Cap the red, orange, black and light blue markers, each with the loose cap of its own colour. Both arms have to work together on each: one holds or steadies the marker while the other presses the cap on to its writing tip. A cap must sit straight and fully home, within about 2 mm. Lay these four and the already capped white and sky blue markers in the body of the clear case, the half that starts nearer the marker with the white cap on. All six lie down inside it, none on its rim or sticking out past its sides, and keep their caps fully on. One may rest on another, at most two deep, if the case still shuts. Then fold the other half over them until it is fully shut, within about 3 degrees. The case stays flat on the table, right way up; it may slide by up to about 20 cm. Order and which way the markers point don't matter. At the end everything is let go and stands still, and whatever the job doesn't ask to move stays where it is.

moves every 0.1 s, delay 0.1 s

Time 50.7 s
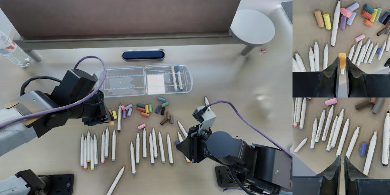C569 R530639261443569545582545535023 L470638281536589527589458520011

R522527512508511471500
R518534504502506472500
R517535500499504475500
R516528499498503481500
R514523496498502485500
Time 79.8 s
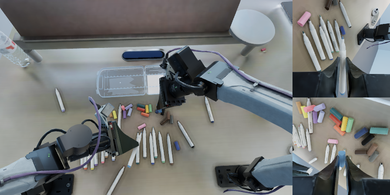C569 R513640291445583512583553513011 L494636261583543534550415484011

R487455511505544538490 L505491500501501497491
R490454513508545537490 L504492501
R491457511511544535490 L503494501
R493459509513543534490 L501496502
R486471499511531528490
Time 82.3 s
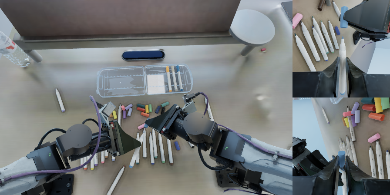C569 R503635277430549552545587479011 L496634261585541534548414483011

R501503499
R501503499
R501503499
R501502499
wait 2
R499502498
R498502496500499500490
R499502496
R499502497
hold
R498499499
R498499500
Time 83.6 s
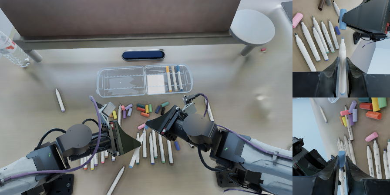C569 R503636276430550552546586479011 L496634261585541534548414483011

R498499499
R498499500
R498499500
hold
hold
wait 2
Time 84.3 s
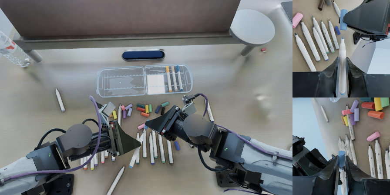C569 R503635276430549552545587479011 L496634261585541534548414483011

hold
R499502499499499499490
R499503499
R499503499
R499503499
R499503499
R499503499
R499502499
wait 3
R499499498
R498499498
R499499498
R499499499
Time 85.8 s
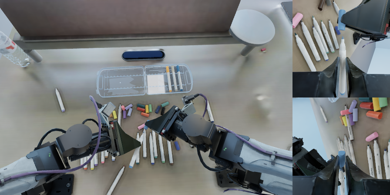C569 R503636276430550551546586479011 L496634261585541534548414483011

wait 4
R499499499
R499498499
R499498499
R499498500
R499498500
R499497500
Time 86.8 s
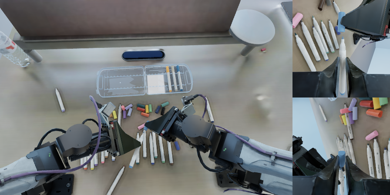C569 R502636275430550551546586479011 L496634261585541534548414483011

R499498500
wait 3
R499499498500499500490
R498499495500498500490
R497499493501497500490
R496499492501497500490
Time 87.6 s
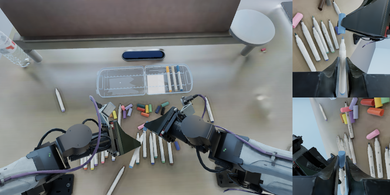C569 R502636274429550550546586479011 L496634261585541534548414483011

R497499493
R498499496
hold
hold
hold
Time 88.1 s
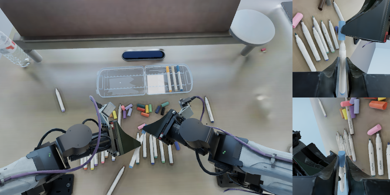C569 R501636272428550548547586480011 L496634261585541534548414483011

R498499494501498500490 L500501500
R495499487500495500490
R491499477499491501490 L503500507501498499490
R488499471497488502490 L506500513503495499490
R491500477497490502490 L506500513503496499490
R493499483497492502490 L506498512503496498490
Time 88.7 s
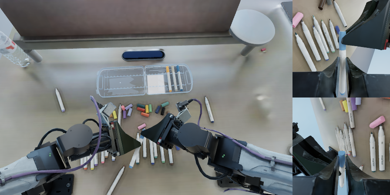C569 R499636268426551544548586482011 L496635260585541533548414483011

R493497485498492503490 L504496512503496498490
R492497485498492503490 L504496512503496498490
R492497485498492503490 L504496512503496498490
R492497485498492503490 L504496512503496498490
R492496485498492503490 L504495512503496497490
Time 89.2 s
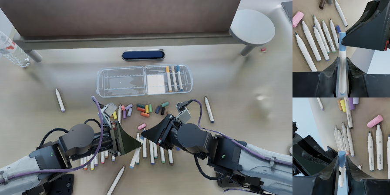C569 R500637268427552544549585482011 L496636260585542532549414483011

R492494486498493504490 L503493512503496497490
R492493486498493504490 L503492512504495497490
R492493486499493504490 L503492512504495497490
R492493486499492504490 L503492512504495497490
R495493496500497504520 L500492505502498498490
R499493505502501503520 L498492498501500498490
R499493505502501503517 L498493498
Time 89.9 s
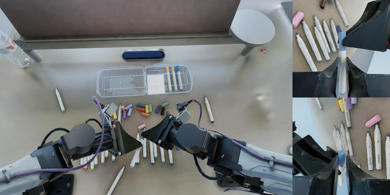C569 R499637266425552542549585482029 L496636261584542533549414483011

R502495510503504502500 L497494496
R514494506502505499500 L497497496
R526494500500505496500 L497499496
R540491490500502492500 L486507495500501505490
R551495480500499488500 L474514494501500511490
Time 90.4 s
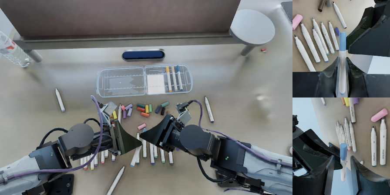C569 R501631264424549542547587484030 L496634261585540534548414482011

R556514484502493476500 L478523518502495521490
R558533491504488464500 L485535540503491530490
R556543510509487456500 L495539559503488535490
R553535525514486456500 L498537563504487536490
R549529531520485458500 L497534560503488535490
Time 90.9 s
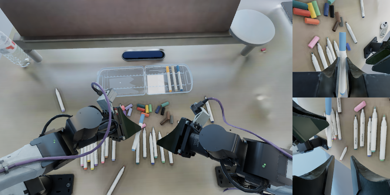C569 R516631263434565537570571498030 L497635280569554548568428484011

R548528530524483459500 L496533557502489535490
R546526528528481462500 L493533553501490534490
R545523532532481465500 L491533549500490534490
R543524531531483468500 L489533543498491533490
R543527529530485471500 L489533539497491532490
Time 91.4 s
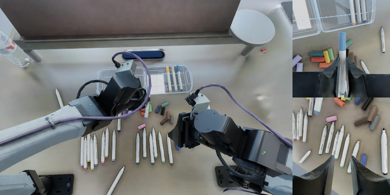C569 R525636270448573543584538537030 L504638306543566562587452491011

R542541520518491472500 L487533535496492531490
R540549513508496473500 L485533531495492530491
R531540512504501479500 L484532526494493529490
R526534511502503483500 L483532523493493528491
R523521511503504488500 L483532519492494527491
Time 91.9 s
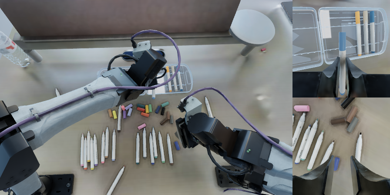C569 R533649271459580544584514552030 L509640325521571567596472500011

R520514512504505491500 L482533517492495526491
R520511511504506492500 L482533512492496523490
R520511511504506492500 L482532509492496521490
R521511511503506492500 L485532506492497518491
R520511510503506492500 L489532505493498515491
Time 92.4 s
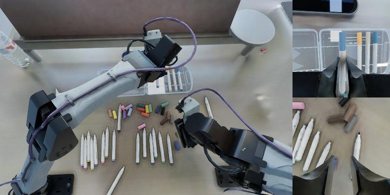C569 R533650272461580545585512552030 L512641336508572569598483506011

R518511508503505493500 L485538497491499515490
R514508505502503495500 L481543492490500515491
R509504503501502497500 L479540488490500515491
R504501502 L480534489491500513490
L482529490492500512491
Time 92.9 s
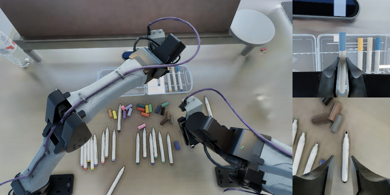C569 R538653274468581548587506548030 L513645338504574568599488507011

L483526491493500511491
L483526491493500511491
L483528490493500511490
L485525491493500510491
L488518492495500507491
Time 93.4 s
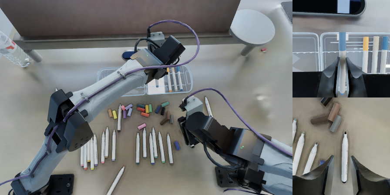C569 R538653274468581549588506548030 L510650337500576565599493508011

L492509495497501504490
L496501497
L497500498
L499498499
L501493500
